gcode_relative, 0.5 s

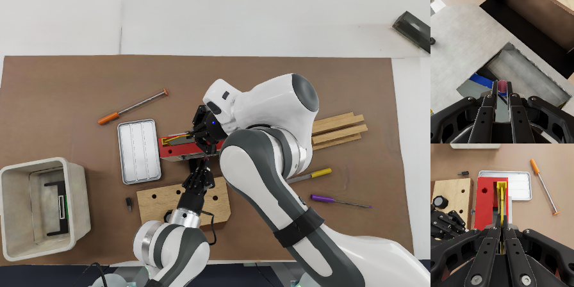R 557 66 267, -8 60 -79, 99 15 2, 4. L 483 31 142, 88 -29 -38, -8 70 -71, 15. Camera 451 16 885, 13 -3 -99, -1 -100 3

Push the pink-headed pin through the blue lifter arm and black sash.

T1 G91 G1 X0.2 Y0.1 Z0.3 A0.0 B0.0 C0.0 S0.1
T2 G91 G1 X2.2 Y0.3 Z0.4 A0.0 B0.0 C0.0 S0.0
